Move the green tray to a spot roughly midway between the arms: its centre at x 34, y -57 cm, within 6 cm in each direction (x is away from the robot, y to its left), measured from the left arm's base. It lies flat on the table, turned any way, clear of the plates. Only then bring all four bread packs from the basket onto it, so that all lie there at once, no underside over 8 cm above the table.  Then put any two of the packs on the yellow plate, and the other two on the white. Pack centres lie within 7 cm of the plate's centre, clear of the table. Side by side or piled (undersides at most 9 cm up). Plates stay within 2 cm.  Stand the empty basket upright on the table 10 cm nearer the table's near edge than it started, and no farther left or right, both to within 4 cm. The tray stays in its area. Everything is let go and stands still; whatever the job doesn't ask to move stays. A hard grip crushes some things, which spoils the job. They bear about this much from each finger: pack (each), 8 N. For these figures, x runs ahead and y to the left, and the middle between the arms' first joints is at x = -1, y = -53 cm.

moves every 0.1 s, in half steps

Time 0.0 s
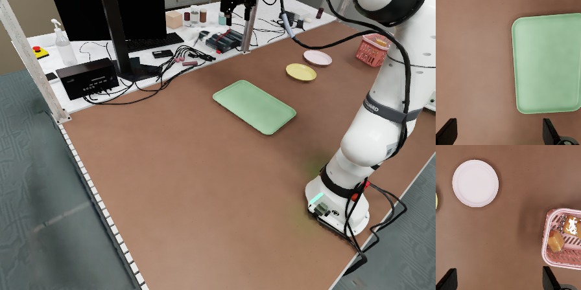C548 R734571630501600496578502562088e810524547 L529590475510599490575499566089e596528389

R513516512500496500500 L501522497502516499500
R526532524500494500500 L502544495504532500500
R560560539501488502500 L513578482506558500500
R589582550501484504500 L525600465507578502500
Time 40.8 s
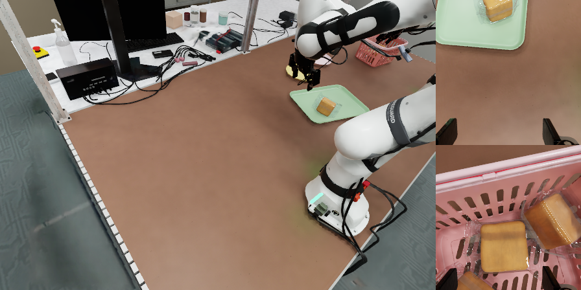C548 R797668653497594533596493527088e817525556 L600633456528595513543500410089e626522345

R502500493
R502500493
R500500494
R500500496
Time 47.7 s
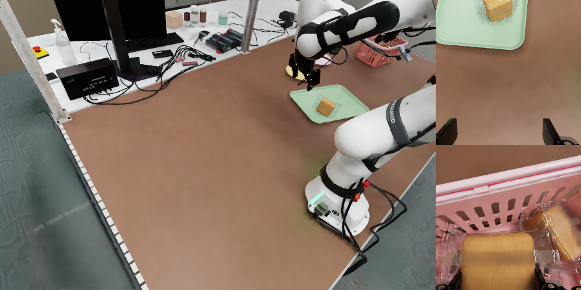C548 R797671658496593536596494528069e815528562 L600633456528595513543500410089e626522345

R493378413
R476358381
R464352358
R444372335
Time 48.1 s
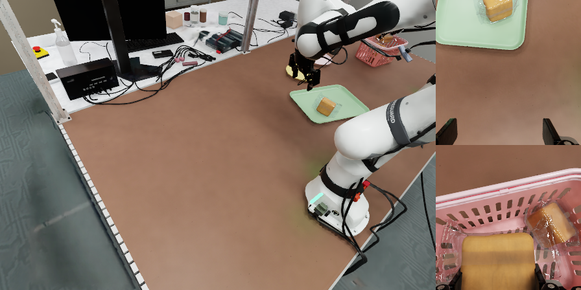C548 R793652648496593536596494528069e824522540 L600633456528595513543500410089e626522345

R431396321497500503500
R417434320
R409462327499498503500
R403492333
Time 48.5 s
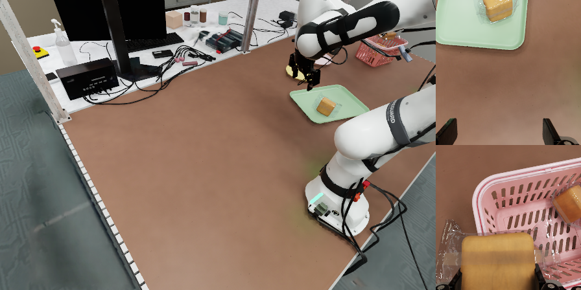C548 R778641627494593537595495529069e832523516 L600633456528595513543500410089e626522345

R399512339
R397530344494502502500
R397538351494502502500
R398542355494502502500
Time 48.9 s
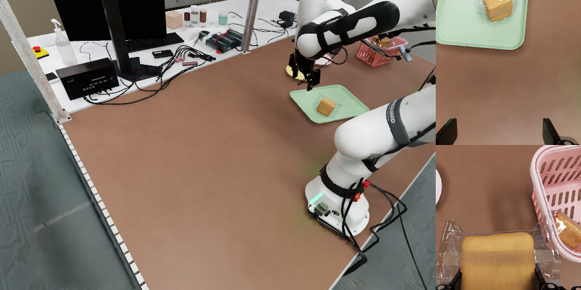C548 R760645606492592537595496531069e834525508 L600633456528595513543500410089e626522345

R396544360
R393546363
R388550367494502502500
R379552372493502503500
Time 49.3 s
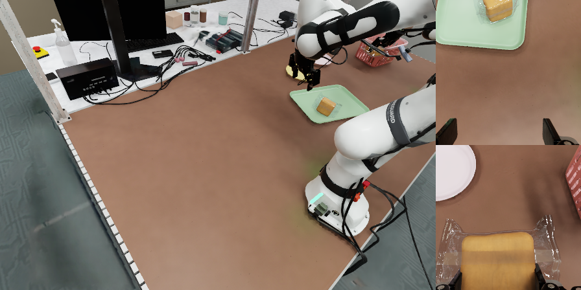C548 R744651586492592539595495532069e830525507 L600633456528595513543500410089e626522345

R370552376493502503500
R363552381490502502500
R359552386492502501500
R357552393492502501500
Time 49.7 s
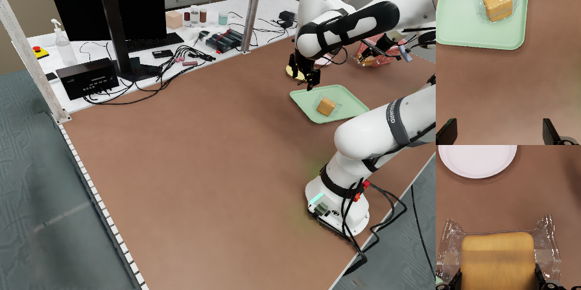C548 R727656569490592539594497533069e820524510 L600633456528595513543500410089e626522345

R355554394492502501500
R364552400489504498500
R394536429487506499500
R385534428485508499500
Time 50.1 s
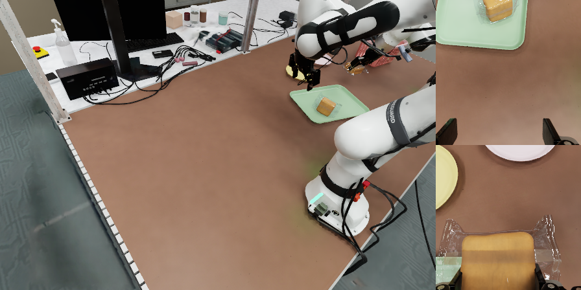C548 R706663553487591539593498535069e802524531 L600633456528595513543500410089e626522345

R376540425487508499500
R367554407490506495500e356598678
R362570394491504493500
R362576394495502491500
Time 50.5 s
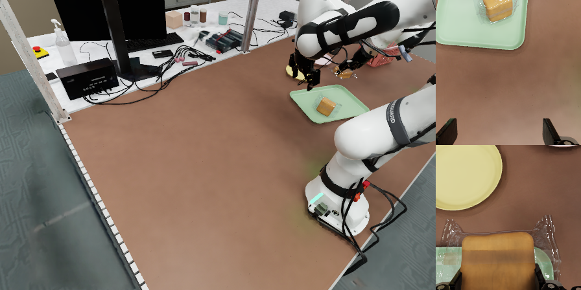C548 R686665540484592535594503535069e787534554 L600633456528595513543500410089e626522345

R361578396496502491500
R358576402499502492500
R358574406502502493500
R359572408504500492500
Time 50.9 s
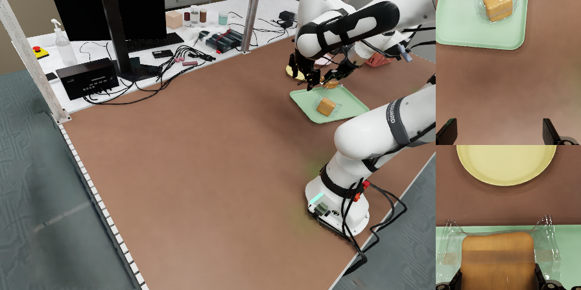C548 R665673525484593532594504535069e767550557 L600633456528595513543500410089e626522345

R380566419505502492500e386620436
R399560431505502492500e406606431
R431554460508500493500
R454548481508498493500
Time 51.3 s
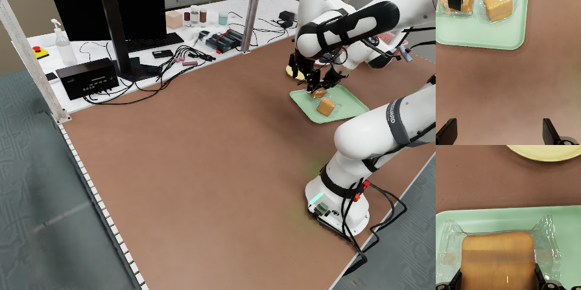C548 R650681515485594532594504533069e754564551 L600633456528595513543500410089e626522345

R482548503508496493500
R500550517508496493500
R509536514508496493500
R508522505507494495500
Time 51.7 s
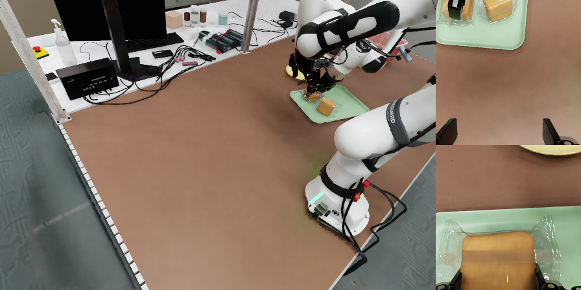C548 R649688517487594532595502532069e751569550 L600633456528595513543500410089e626522345

R505508496505494496500
R504500494505494496500
R504500494505494496500
R506500493505494496500
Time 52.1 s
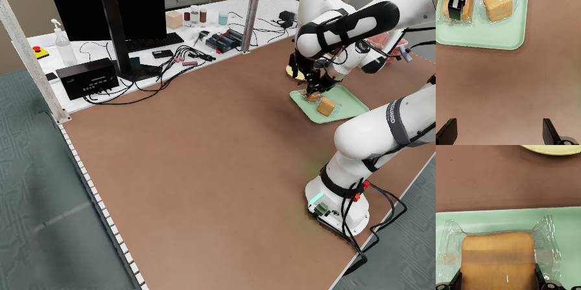C548 R649688518487594533594502533069e751570550 L600633456528595513543500410089e626522345

R506500493505494496500
R505500496506496498500
R504500500
R504498505
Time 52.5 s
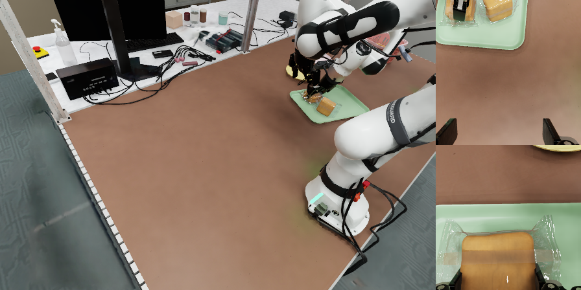C548 R649689516487593533594501535069e750570549 L600633456528595513543500410089e626522345

R503496507
R500494506
R500494506
R501496504
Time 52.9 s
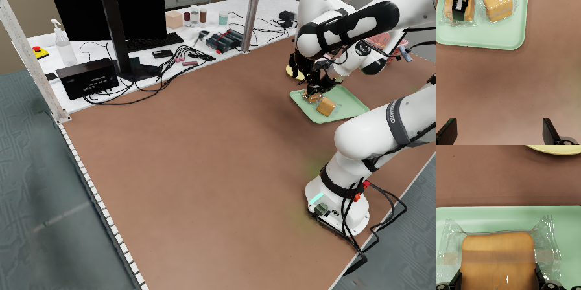C548 R649689517487593534594500535069e750570548 L600633456528595513543500410089e626522345

R503496501
R503498501
R503498501
R504498500
R504498500500500500520
R504498500500500500520
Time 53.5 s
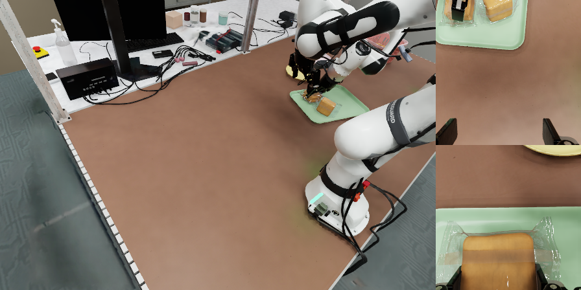C548 R649688517487593535594500535077e750570548 L600633456528595513543500410089e626522345

R504500499500500500516
R504500499499500498507
R506502498
R506502498
R506502498
R504502499
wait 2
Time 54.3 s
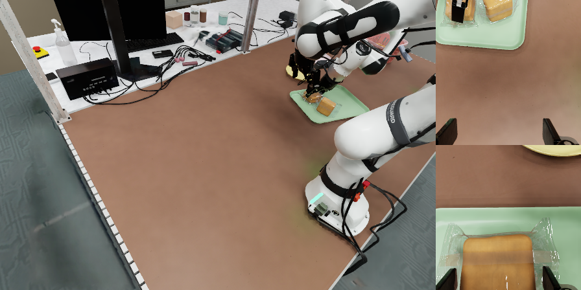C548 R649688517487593535594500535088e751569548 L600633456528595513543500410089e626522345

hold
R514476492
R529452485
R536418478
